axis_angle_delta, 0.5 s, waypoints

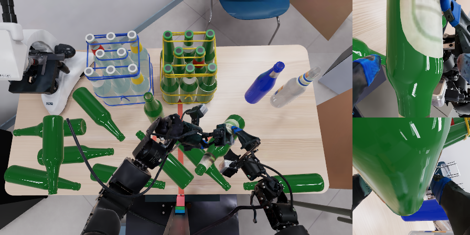R 279 -157 143, 85 47 -22, 39 -31 87, 66. L 246 -120 180, -13 -75 -64, 0 -65 76, 91. Camera 155 -4 873, 25 2 -97, -1 -100 -2

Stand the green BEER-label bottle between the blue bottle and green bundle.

right position: 0.9 -3.8 -0.4; rotation: 0.90 0.30 -0.32 16.5; gripper: 2.4
left position: 0.6 6.7 2.9; rotation: 0.30 -0.92 -0.26 12.9; gripper: 9.3
